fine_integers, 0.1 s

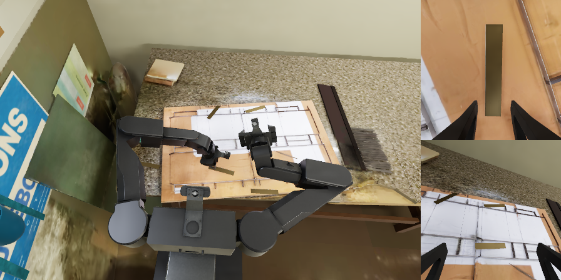R 423 -225 293, 93 -1 -38, 10 -95 28, 99. L 370 -61 62, -7 -34 -94, -98 22 -1, 37. Camera -184 -46 1088, 56 1 -83, 5 -100 2
42264,-22498,29295,24419,3647,16353,9947,37012,-6057,6157,17862,-22267,3299,3678

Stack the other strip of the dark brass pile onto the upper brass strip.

42264,-22499,29295,24420,3645,16353,9927,36717,-6570,5551,17722,-22335,3239,3786
